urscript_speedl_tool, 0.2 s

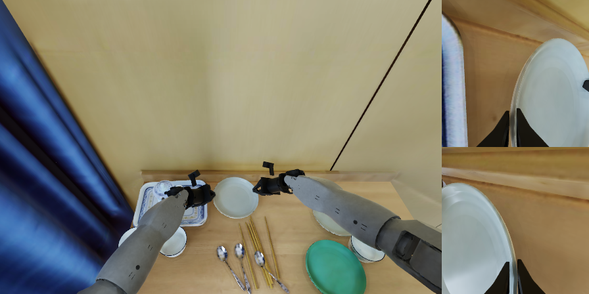R 145 822 519, -61 74 29, 80 55 26, 7. L -41 818 491, 56 68 47, 78 -63 -1, 7. Base. Camera 878, -1 73 69, 100 1 0

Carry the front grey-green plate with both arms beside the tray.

speedl(in_tool([-0.001, 0.021, 0.086, 0.00, 0.03, 0.00]), a=5) # right
rq_move(255) # right
speedl(in_tool([0.011, -0.075, 0.046, 0.00, 0.00, 0.02]), a=5) # left
rq_move(255) # left
set_base([0.000, 0.000, 0.00])
